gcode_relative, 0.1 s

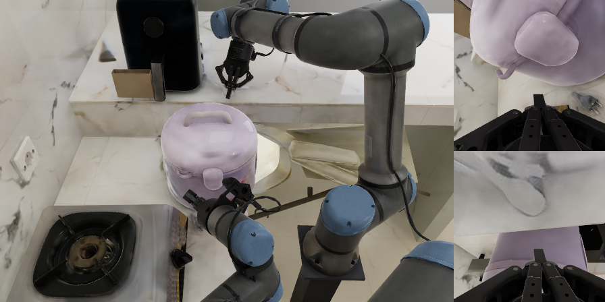R 290 -736 39, 24 59 -77, -96 26 -10, 0. L 377 -357 -7, 47 -71 -52, -65 12 -75, 0. Camera 279 197 761, 1 -69 -73, -100 -2 0

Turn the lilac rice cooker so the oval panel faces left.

T1 G91 G1 X-0.1 Y0.6 Z-0.8 A0.0 B0.0 C0.0 S0.4
T2 G91 G1 X0.2 Y-0.9 Z-0.3 A0.0 B0.0 C0.0 S0.0
